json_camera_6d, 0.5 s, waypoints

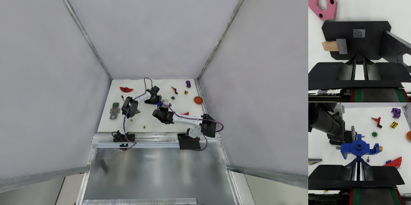R 89 57 899, 8 -56 82, 100 5 -6, 16. L -9 -18 1081, 8 8 99, 99 12 -9, 18. Camera 970, -2 -49 -87
{"right": {"position": [0.089, 0.057, 0.899], "rotation": [0.009, -0.825, -0.565, 0.997, 0.051, -0.058], "gripper": 0.016}, "left": {"position": [-0.009, -0.018, 1.081], "rotation": [0.123, -0.990, 0.068, 0.989, 0.117, -0.091], "gripper": 0.018}}

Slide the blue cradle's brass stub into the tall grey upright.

{"right": {"position": [0.089, 0.057, 0.899], "rotation": [0.010, -0.824, -0.566, 0.997, 0.052, -0.059], "gripper": 0.000}, "left": {"position": [-0.011, 0.000, 1.070], "rotation": [0.139, -0.981, 0.135, 0.988, 0.128, -0.089], "gripper": 0.000}}
